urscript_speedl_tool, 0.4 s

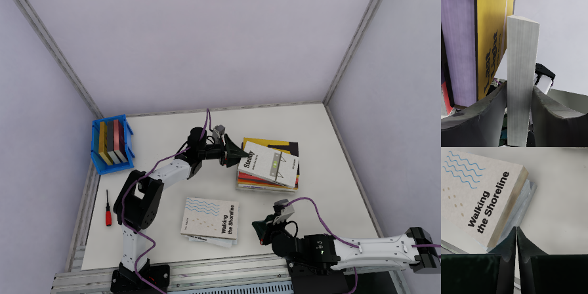R 101 861 239, -53 38 76, 82 46 35, 0. L 72 781 463, 97 16 17, 15 -98 10, 23. Camera 976, -2 84 54, 100 2 0

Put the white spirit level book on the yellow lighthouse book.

speedl(in_tool([0.000, 0.000, 0.000, 0.00, 0.00, 0.00]), a=5) # right
rq_move(255) # right
speedl(in_tool([-0.005, -0.008, 0.003, 0.01, -0.02, -0.02]), a=5) # left
rq_move(255) # left
